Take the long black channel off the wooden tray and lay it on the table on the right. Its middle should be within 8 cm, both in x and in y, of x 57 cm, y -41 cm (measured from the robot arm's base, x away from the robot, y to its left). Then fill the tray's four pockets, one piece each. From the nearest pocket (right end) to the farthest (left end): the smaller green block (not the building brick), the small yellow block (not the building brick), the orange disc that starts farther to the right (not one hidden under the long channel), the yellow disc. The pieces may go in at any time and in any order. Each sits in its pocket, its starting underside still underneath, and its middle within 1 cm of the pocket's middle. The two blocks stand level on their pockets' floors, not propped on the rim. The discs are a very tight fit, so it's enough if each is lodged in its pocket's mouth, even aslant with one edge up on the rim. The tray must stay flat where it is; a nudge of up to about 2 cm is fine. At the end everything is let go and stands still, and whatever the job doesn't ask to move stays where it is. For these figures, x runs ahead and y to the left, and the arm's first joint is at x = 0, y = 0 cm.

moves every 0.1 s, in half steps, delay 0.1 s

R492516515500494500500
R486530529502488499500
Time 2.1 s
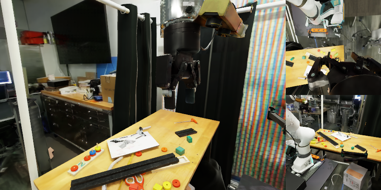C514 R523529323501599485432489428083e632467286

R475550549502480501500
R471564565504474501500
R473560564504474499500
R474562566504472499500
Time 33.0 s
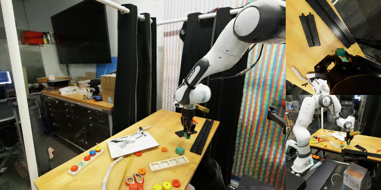C514 R566616442500600499523499403031e595477356

R465478412502496499490
R465476410
R462476403502496501490
R471476417
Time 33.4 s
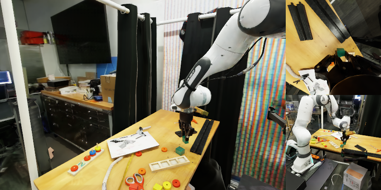C514 R560616431500600498524498403031e594474351

R471480417
R472482421504496499490
R473486425
R475486430
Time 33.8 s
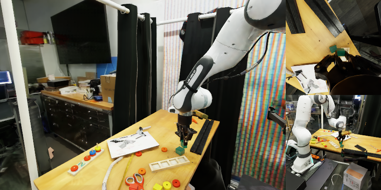C514 R555616421500600499526498403031e593471346

R482484447
R490492461502496501490
R496498472
R497502478
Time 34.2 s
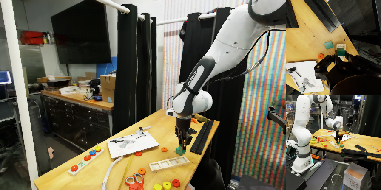C514 R552617415500600499526499404031e592470344

R497504482
R495506483
R493508485
R492512486
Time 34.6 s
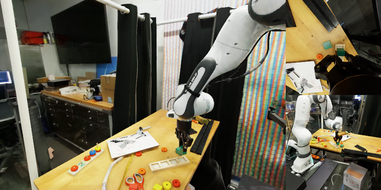C514 R552619413500600499527499404031e592470344

R490512488
R491506490
R493502492
R494498493
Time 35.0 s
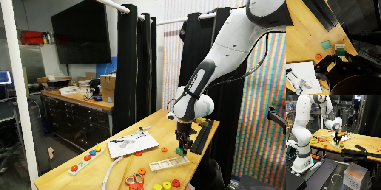C514 R552621412500600499527499404031e592471345

R494494495
R494494495
R494494495
R496494495
R496494495
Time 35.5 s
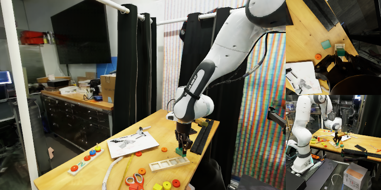C514 R551621412500600499527499404031e591471345

R501494496
R501494498
R504494499
R502494499
R502494499
